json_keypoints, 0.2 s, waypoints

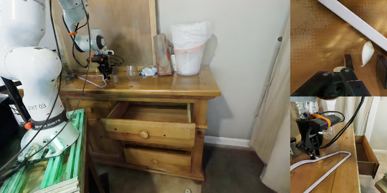R 264 529 13, -2 2 -100, -66 75 2, 32. Camera 230 -579 348, 25 86 -45, 94 -33 -11
{"arm": {"points": [265.7, 526.8, 132.6, 281.0, 509.3, 12.0, 246.5, 548.3, 13.2]}}

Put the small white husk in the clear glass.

{"arm": {"points": [253.1, 522.3, 133.6, 268.9, 502.5, 13.4, 235.5, 542.5, 13.8]}}
